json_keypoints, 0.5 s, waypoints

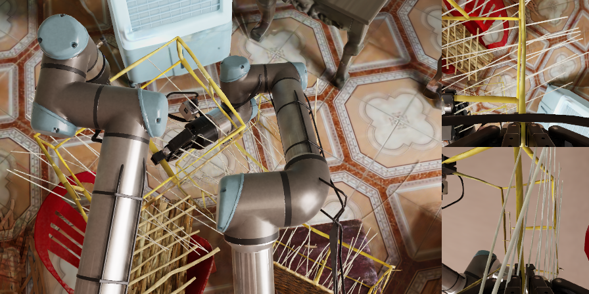R 506 129 768, -60 75 28, 2 36 -93, 9. L 593 223 948, 33 -5 -94, 80 55 25, 7. Camera -104 19 1936, 47 -3 -88, -7 -100 0
{"right": {"points": [578.8, 38.8, 734.5, 506.1, 123.4, 781.2, 506.7, 134.0, 753.9]}, "left": {"points": [553.7, 228.7, 1061.4, 603.4, 230.2, 951.4, 581.9, 215.5, 944.7]}}

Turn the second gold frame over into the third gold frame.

{"right": {"points": [574.5, 15.8, 663.3, 518.0, 97.4, 731.4, 512.4, 105.6, 714.1]}, "left": {"points": [650.8, 187.8, 990.7, 660.0, 194.5, 870.8, 643.4, 183.3, 870.6]}}
